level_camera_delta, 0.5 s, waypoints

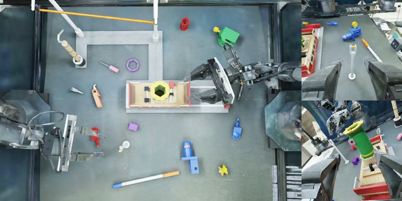R 98 708 94, -97 -4 -23, -22 48 85, 57. L -154 699 -71, 95 28 -14, -14 -5 -99, 35. Camera 857, -2 100 8, 100 2 0

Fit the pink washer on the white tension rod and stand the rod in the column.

R500500500500500500501 L510515496505502498499
